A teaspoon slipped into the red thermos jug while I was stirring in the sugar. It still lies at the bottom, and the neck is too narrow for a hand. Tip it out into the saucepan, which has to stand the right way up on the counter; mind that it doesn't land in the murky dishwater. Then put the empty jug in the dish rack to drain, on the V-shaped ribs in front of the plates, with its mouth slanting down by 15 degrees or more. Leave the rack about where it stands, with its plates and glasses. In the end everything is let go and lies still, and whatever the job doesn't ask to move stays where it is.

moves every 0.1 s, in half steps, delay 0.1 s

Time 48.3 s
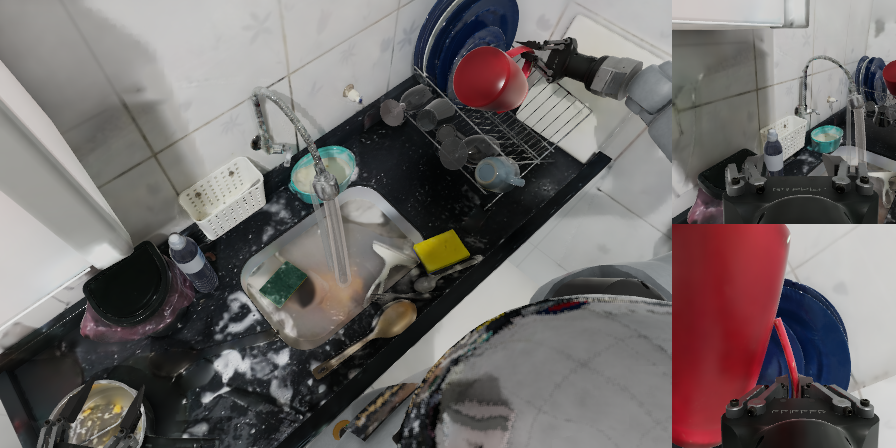C562 R596675455436526572523417551011e647630314 L425661276515530594599500484069e444580141

R507526497503498495490e496518500
R504516500
R503516499
R501518498
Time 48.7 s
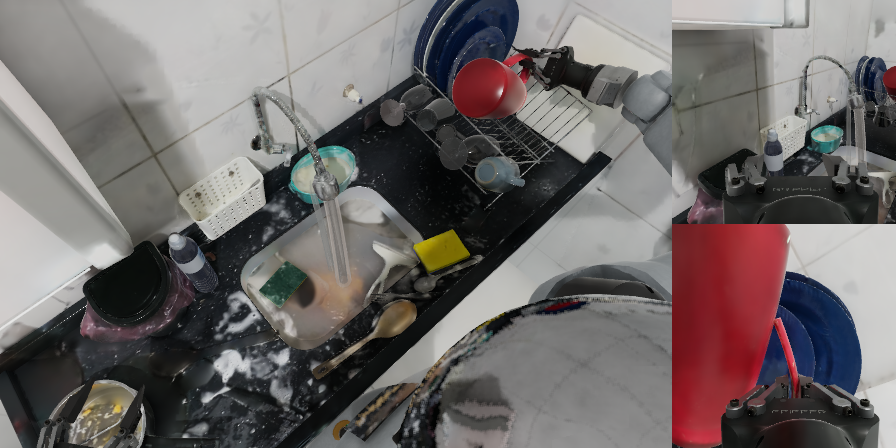C562 R596680454435526572520415548011e646633314 L425661276515530594599500484069e444580141

R500514500
R498510499
R500512500e497516498
R500512500e497518498
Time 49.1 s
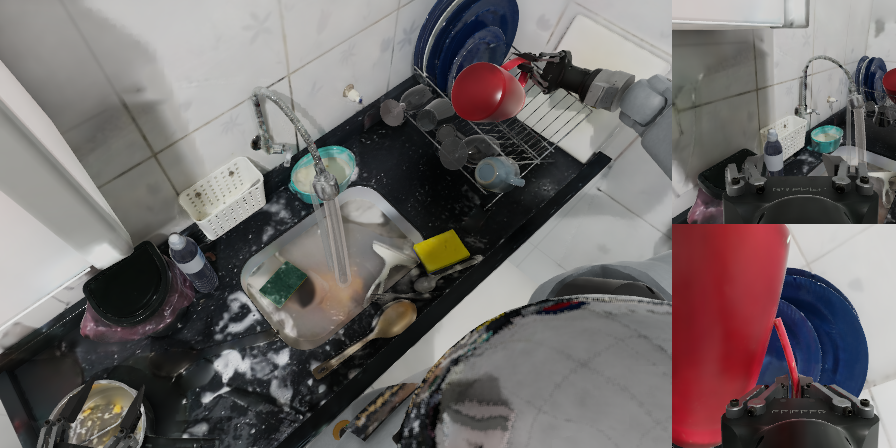C562 R596683454435526572519415549011e646633315 L425661276515530594599500484069e444580141

R503508499
R501506498500500500522
R501504498500500500522
R502508497498500499518
